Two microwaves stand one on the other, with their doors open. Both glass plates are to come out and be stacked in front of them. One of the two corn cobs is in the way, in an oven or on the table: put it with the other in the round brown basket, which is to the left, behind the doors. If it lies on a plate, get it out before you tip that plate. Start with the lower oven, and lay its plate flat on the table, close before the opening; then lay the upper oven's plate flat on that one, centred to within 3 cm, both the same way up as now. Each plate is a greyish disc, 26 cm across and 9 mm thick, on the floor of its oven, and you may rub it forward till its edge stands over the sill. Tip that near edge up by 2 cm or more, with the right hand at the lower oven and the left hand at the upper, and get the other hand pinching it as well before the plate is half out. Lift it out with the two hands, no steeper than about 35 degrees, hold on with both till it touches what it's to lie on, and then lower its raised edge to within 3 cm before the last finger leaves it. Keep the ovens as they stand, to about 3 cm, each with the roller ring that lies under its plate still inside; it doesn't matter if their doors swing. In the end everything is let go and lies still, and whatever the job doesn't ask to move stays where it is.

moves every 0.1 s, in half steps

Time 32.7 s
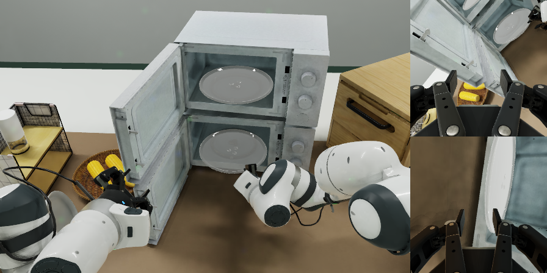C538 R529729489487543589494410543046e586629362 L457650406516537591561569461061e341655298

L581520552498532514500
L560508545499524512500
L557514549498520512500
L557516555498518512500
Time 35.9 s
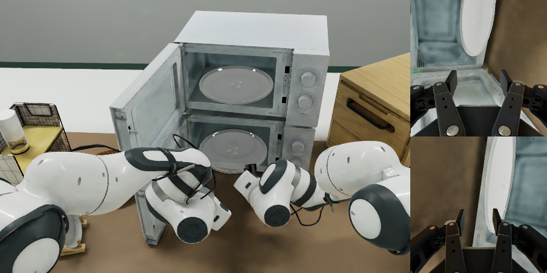C538 R529729489487543589494410543046e586629362 L492706464506542590507590457061e419611343

L528486613530502516500
L525484608528502515500
L521478590524502511500
L516474583521502509500
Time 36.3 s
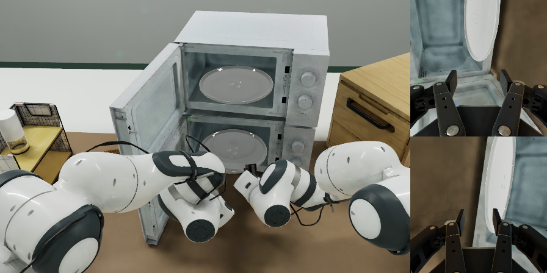C538 R529729489487543589494410543046e586629362 L495710472504536593501593464061e431614347

L513470575521502507500
L509466571519502506500
L508466567519502506500
L508466564517502506500
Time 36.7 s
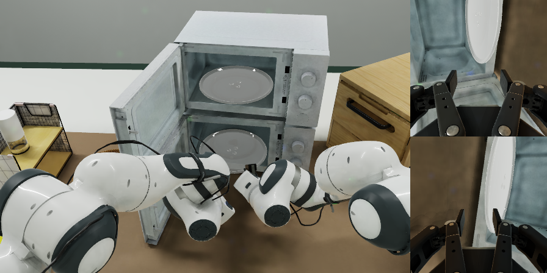C538 R529729489487543589494410543046e586629362 L495711477504534594498594466061e435616349

L510466561517502506500
L509466559517502506500
L511464557517504504500
L510462551517504504500
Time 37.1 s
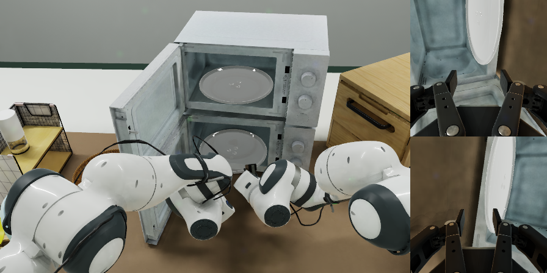C538 R529729489487543589494410543046e586629362 L495712480503532595496595468061e438617350

L510460547514502502500
L509460541514502500500
L507458539514502500500
L507458537512502501500
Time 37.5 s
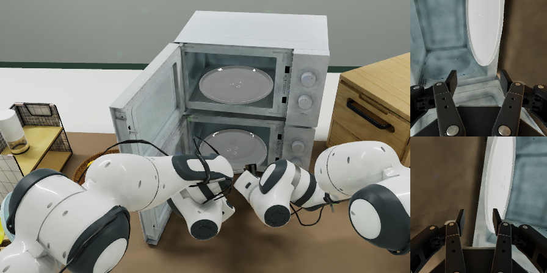C538 R529729489487543589494410543046e586629362 L496712481504531595496595470061e439618351

L507456537512502501500
L506464533510502501500
L503476522508500501500
L501490512
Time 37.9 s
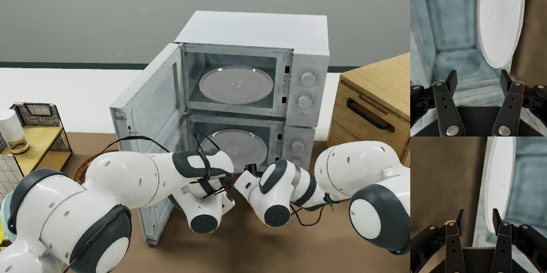C538 R529729489487543589494410543046e586629362 L496707485504526596495596474061e440618351

hold
hold
L501502496
L501500496
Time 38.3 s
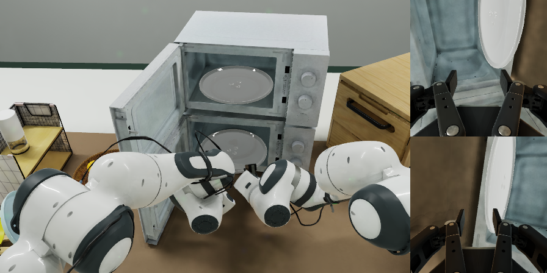C538 R529729489487543589494410543046e586629362 L496707486504525597495597475061e441619352

L501498496
L501498496
L501498496
L500498496
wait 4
R498500516
R496500529
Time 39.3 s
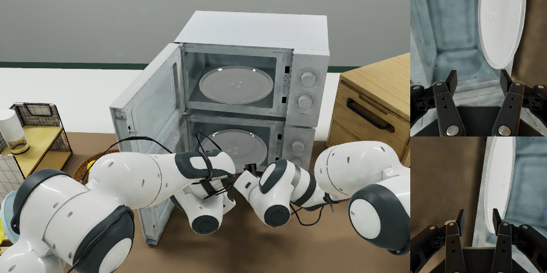C538 R529729490487543589494410542046e586630363 L497707486504525597495597475061e441619352

R494502545
R493506555
R495508555
R496510553
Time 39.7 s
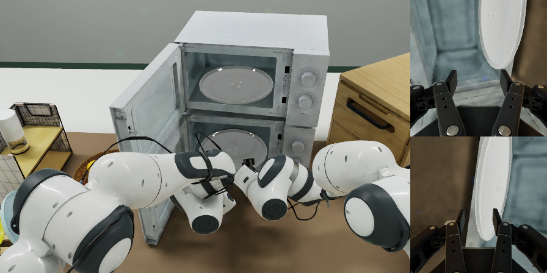C538 R528728497487542590493409541046e586633366 L497707486504525597495597475061e441619351

R497508539
R497508527
R498506514498502500460
R499504506498502500460
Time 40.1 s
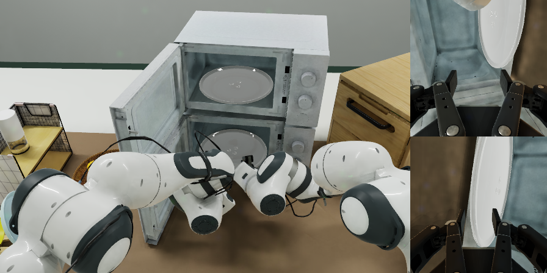C538 R528729501487542590493409541044e586637369 L496707485504525597495597475061e440618351

R500502498498502500460
R501500494498502502472
R500508484496502502477
R500504480499502504477
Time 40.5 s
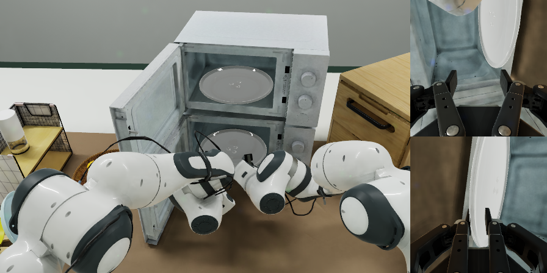C538 R527728502487541590493409540023e586637369 L496707485504525597495597475061e440618351

R495492478503502506477 L502502502
R493480477507502509490
R493468479509502511490 L501506512
R499462478511502511479 L502510520
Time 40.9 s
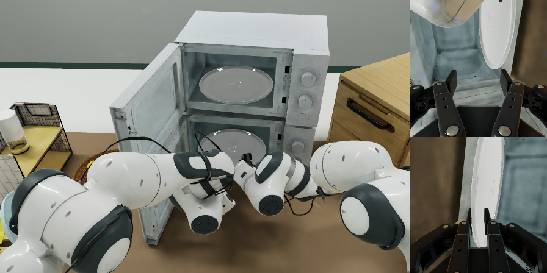C538 R526726502486537592496407537019e586636369 L496707485504525597495597475061e440619351

R503456479511504511480 L504516534
R508448483514504512481 L508522545
R508446485514504512482 L511528555
R510446485516504512484 L514532561
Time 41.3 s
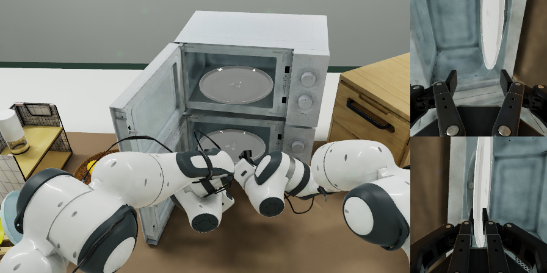C538 R525720503485531594500405531014e586635367 L495708489503524597495597476061e442620353

R510452485513504510485 L517536568
R510460485511504509487 L519536572
R510472481507502507488 L520536578496506500500
R508476481505502505489 L522536582496506499500
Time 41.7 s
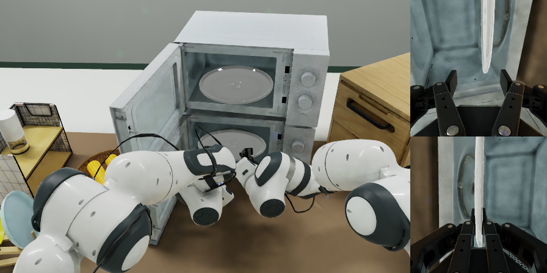C538 R526717503485527595503404527011e587634367 L495710497502524597495597476061e447624357

R508478481505502505489 L522536582496506499500
R508476483505502505490 L522538580
R508476483505502505490 L523538572
R508476483505502505490 L522536564
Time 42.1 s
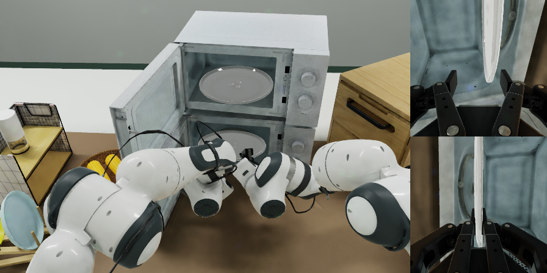C538 R526717503485526595503404527011e587633366 L496712505502524597495597476061e451629362

R506476485 L520532550496504499460
R506478487 L519528538496504499460
R503482494 L517526526496504499460
R502486500 L514524518496504499460
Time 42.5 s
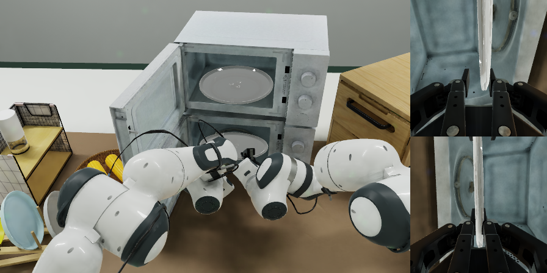C538 R527715501485525596506404526011e587631364 L497714509503524597494597476025e452632365

R500496500 L512518515498504498471
R499500504 L509514511498504498478
R497502504 L509508509498504498490
R497500504 L507506507498504498490
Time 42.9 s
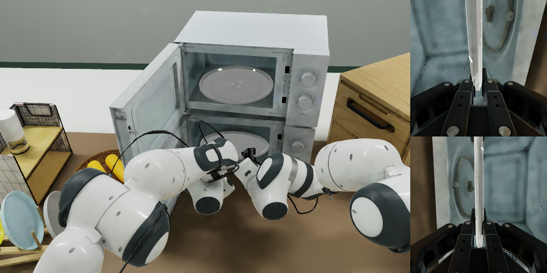C538 R527714501486524596506403525011e587630364 L497714508503525597495597475010e453632365

R493496505 L505500507498504498490
R491490505 L503494508
R491482505 L501486508
R489472505 L501476508
R489464505 L501468508
R489458505 L501462506
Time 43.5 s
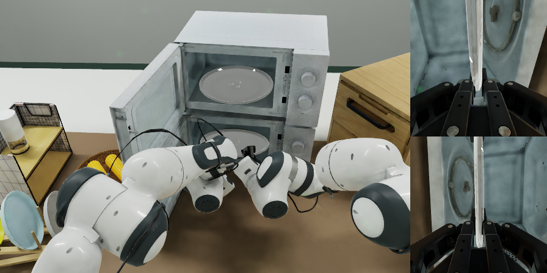C538 R527711501485523596505403524011e587629363 L497712509503524597496597476010e452631365

R490456503 L501458506
R490458503 L500458504
R490466503494500499490 L502468504
R490474503494500499490 L502476504
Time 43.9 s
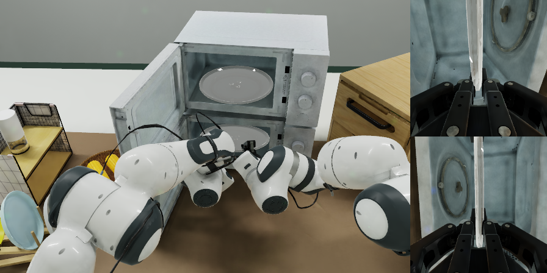C538 R527705501486522597505403523011e588628361 L497706509504524597496597476010e450629364

R490486503494500499490 L502488502
R491494505494498501490 L500496504
R491498505494498501490
R491500505494498501490
R491500505494498501490
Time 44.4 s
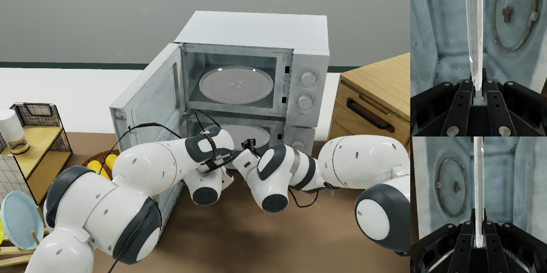C538 R527704501486522597505403523011e588627360 L497705509504524597496597476010e449629363

R491500505494498501490
R491498505 L500500504
R493498507 L503498506
R495500507 L505500505
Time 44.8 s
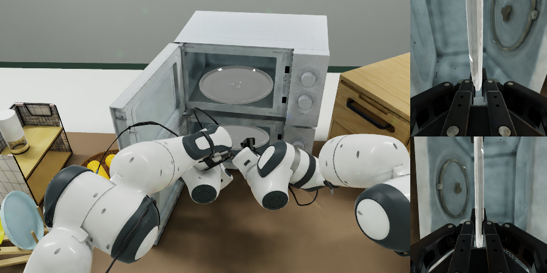C538 R526703501485524596505403525011e588627360 L496704509504526597496597474010e448628364

R495502507 L506502503
R497504504 L506504503
R496504502 L506506501
R496504502 L506504501
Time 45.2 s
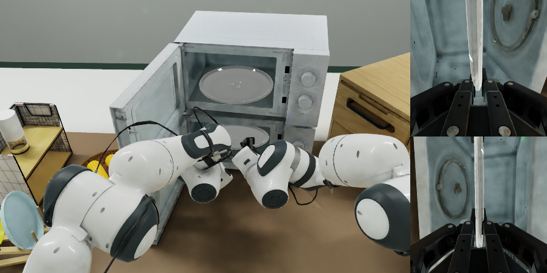C538 R526704501485525596505404526011e588627361 L496704509504526596495596474010e448628364

R496502502 L506504501
R496502502 L506502501
L506502501
L508500499
L508500499
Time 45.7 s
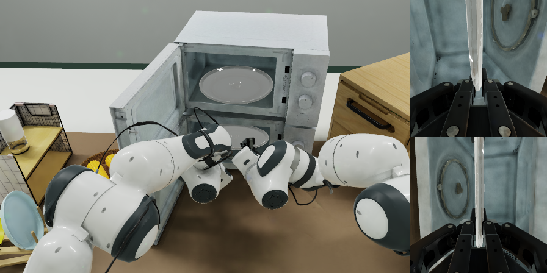C538 R526704501485525596505404526011e588628361 L496705510504526596495596474010e448628364

R498498500 L508498499
R496496500 L506498497
R496496499 L506498497
R496498499 L506498497
R496498499 L506500497
R496498499 L506500497
R489502489 L498502486
R483506478 L493506477
R476508457 L486510455
R470510435 L480512434
R469504411 L477506410
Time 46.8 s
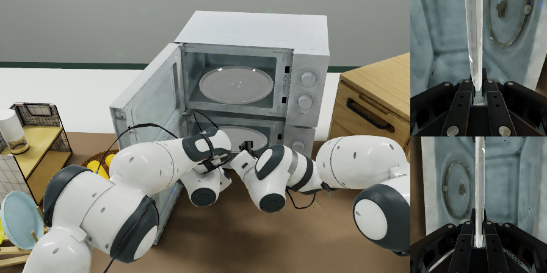C538 R524707499486525596505404526011e587627360 L494707507503526597494596474010e447627363

R471494393 L480500392
R473486378 L483492379
R476480372 L486488373499504494490
R478480368 L488486371499504494490
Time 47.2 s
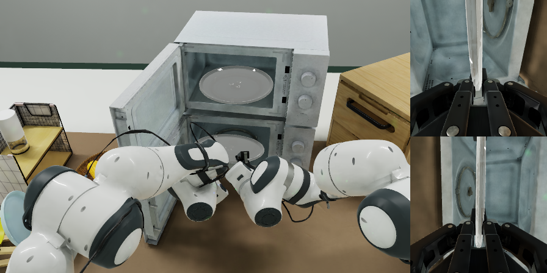C538 R521708487486526596504404527011e586623354 L491708495502526597494596474010e442621357

R477480366 L490486370500504496490
R479482366 L492486370500506496490
R481482367 L492488370500506498490
R485484367501500506490 L496488370498506498490
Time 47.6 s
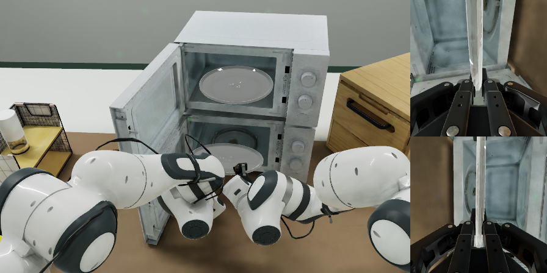C538 R518708475487526596503404527011e585618346 L488708482501526597494596474010e434616350

R487484367499500506490 L498488371496506499490
R490482368499498506490 L502488371496506499490
R492482370499498506490 L502486371496506499490
R494492386499498506490 L504496389496504499490
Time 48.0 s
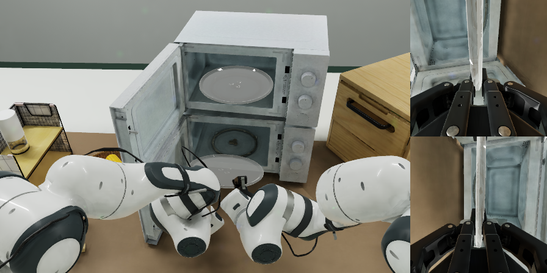C538 R517708458487529595504405530011e585613336 L486708466502528596493596472010e424611345

R496504402499498506490 L506508404494506501490
R500526436499498506490 L510530438494506501490
R502544464499498506490 L512548466494504501490
R504550483499500506490 L514554484
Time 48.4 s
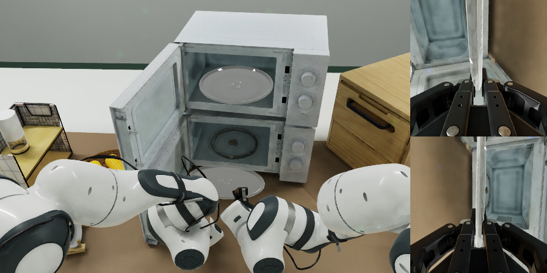C538 R516712451486531594506405532011e585612332 L486712459503531595491595470010e421611343

R503552496 L513558494
R504552501 L514558500
R505546505 L515554504
R504538503 L515546504497504494490
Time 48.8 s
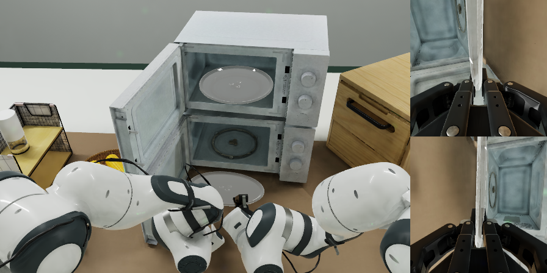C538 R517719451487532594506406533011e584613337 L487719459502532595491594468010e427612344

R502532502500496502490 L512540502497504494490
R498526498500494502514 L510534497495504495514
R497524494498494500507 L507530493495502495507
R497522490496492500513 L509526489493504493513
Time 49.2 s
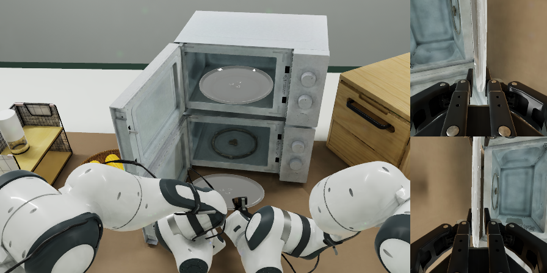C538 R515721451485532594505406533019e583614339 L488723459503533594490594468018e430613345

R503530490494494499500 L502526488493502493505
R515538490492494497513 L492524487491500491512
R521544491489494495507 L486524486491498491509
R521550491485492492515 L484526484487496490516
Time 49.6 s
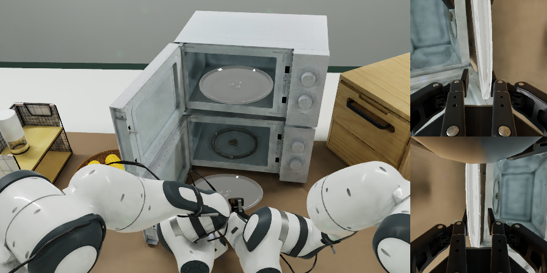C538 R513723450482533593503406534031e583615340 L490725457504535594490593466031e431614346

R523554491480490488508 L481530480483496490509
R525556491476488485512 L478536483478494489512
R527556491476486483505 L474538487476492489505
R529554490478488483505 L471538494478492489500
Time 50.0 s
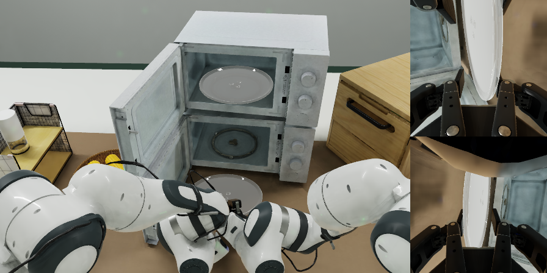C538 R511727449479541588494409541044e583616341 L491728454506541591492591459043e431614346

R531554488478488485500 L470536500479490491500
R533548486482492488500 L469532498483490492500
R534540484487496492500 L469526496487492494500
R541534473489500495500 L471520481491492495500
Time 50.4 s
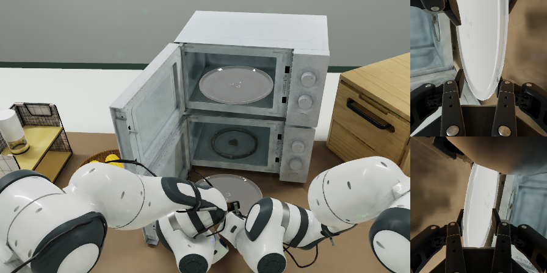C538 R511730448477547585488412545044e583616343 L491731454506546589494589455043e432614346

R543532460492500497500 L470516467491492495500
R548530450492502497500 L470516455491492495500
R551526443494502497500 L470512449493494495500
R553520443494502499500 L468506450495494495500
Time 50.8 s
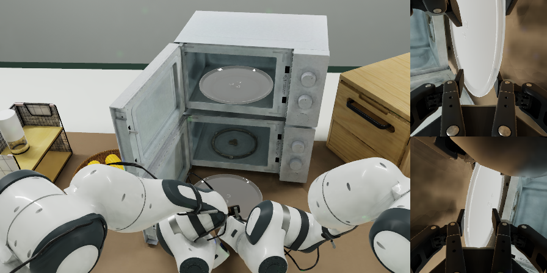C538 R511732445476549584486413547044e583616342 L491733450506548588494588453043e431614346

R552512451 L467498462497494494500
R553508455 L465496464497492494500
R551508457 L464496466497492494500
R551508455 L464496466497492494500
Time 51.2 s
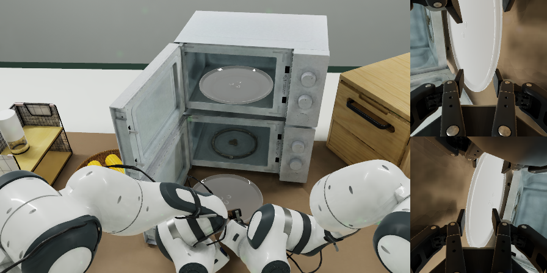C538 R512732442476549584485413547044e583615340 L491733447506548588494588453043e430613345

R551510455496506500500 L465498464498492496500
R551510459498506500500 L466498468498492496500
R552510461498506502500 L466496472498492496500
R552514463496506502500 L467494476500494496500
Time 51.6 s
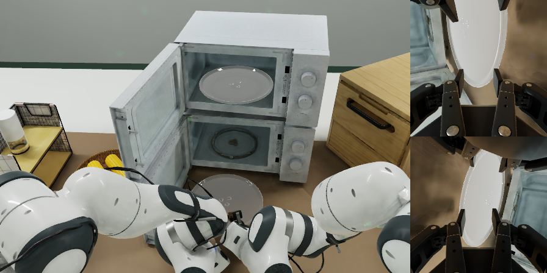C538 R512731440476549584485413547044e584614338 L491733445506548588495588453043e429612344

R552518467496506500500 L465496480498494496500
R551518470496506500500 L463500480498494496500
R549520472496506500500 L466502482498494496500
R547520474496506500500 L466502484498494498500
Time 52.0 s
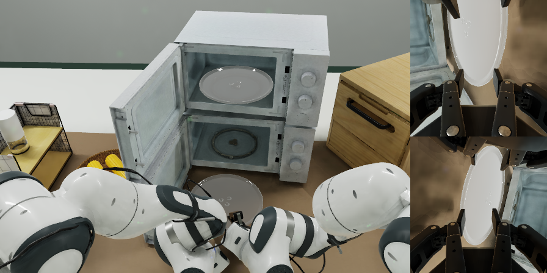C538 R513731439476549584486413547044e584613337 L491733444506548588495588453043e428612343

R547520474496506500500 L466502484498494498500
R546518478498506500500 L466502486498494498500
R536514483 L470502486498494496500
R523508489 L479500491498494496500
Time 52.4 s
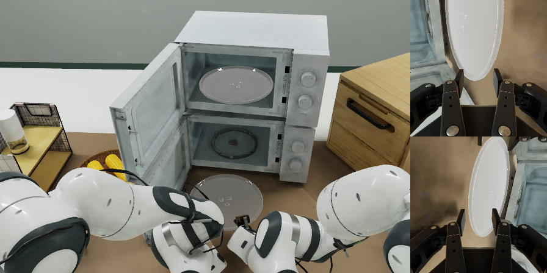C538 R518733436478550584487413548044e585613335 L488733442505548588496588452043e426612343

R509504493 L485498496
L492500501
R494500501 L497502504
R494502503 L501504506
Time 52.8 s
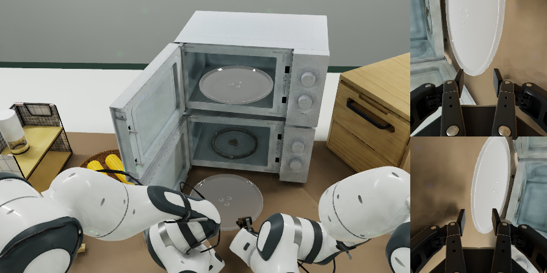C538 R519733435478550584487413548044e585612334 L486732441504548587498588452043e424611342

R497502504 L502504504
R497502504 L504504503
R497502504 L504504503
R496502502 L504504503
R496502502 L504504503
R496502502 L504504503
R497502504 L504504503
R497502504 L504502503
R496504502 L504502503
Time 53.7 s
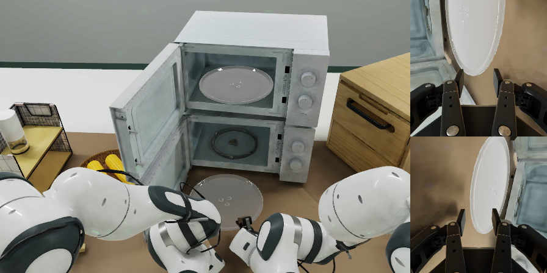C538 R519733435478549584487413548044e585612334 L486733442504548587498588452043e424611343

R496504502 L504502501
R498506502
R498506502
R498504500
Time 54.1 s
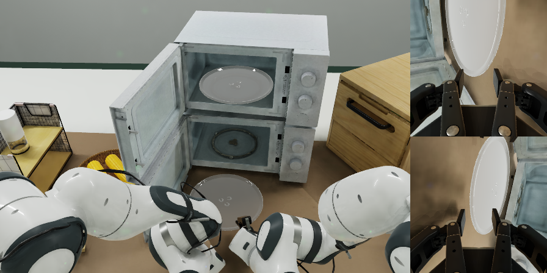C538 R518733435478550584487413548044e585612334 L487733442504548588498588452043e425611343

hold
hold
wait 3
R508480499 L500480500
R514462498 L500460500
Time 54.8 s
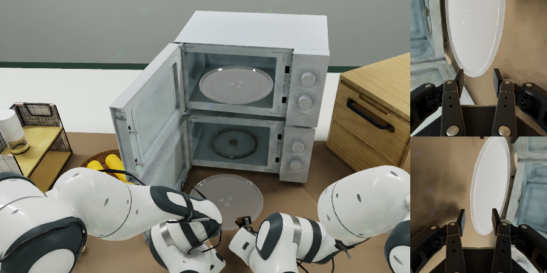C538 R518733436478550584488413548044e585612334 L487733442504548588498588452043e425611343

R523432507 L505434511
R532404516502500500500 L509414521
R540382531506500501500 L515400538498504502500
R546374543508500503500 L520398550498506502500
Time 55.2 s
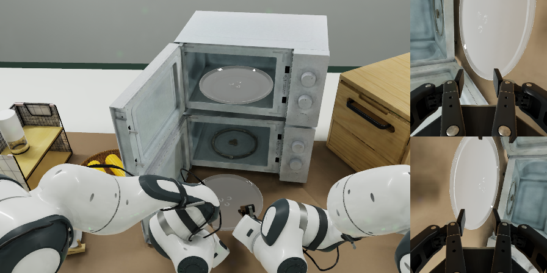C538 R521722440477549584489413547044e587610329 L490722446504548588500588452043e420610342

R548372546510500503505 L524400560499506504505
R547376551510500503505 L524404564499504504505
R545378551509500505506 L526408565499504504507
R541380551509500505500 L528410567499504506500
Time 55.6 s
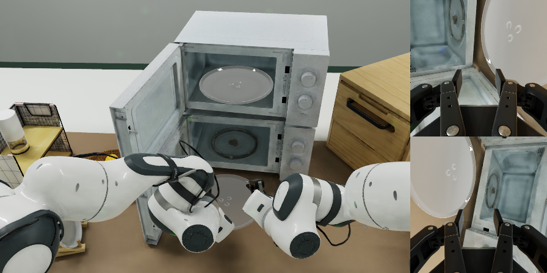C538 R528705449477543587489410542050e590608323 L495708455505549587500587451049e417610341

R539380552509500507500 L530410567499504506500
R537382552507502507500 L531412569499504506500
R530384551507502507500 L531416571499504506500
R527384551507500507500 L531420573499504506500
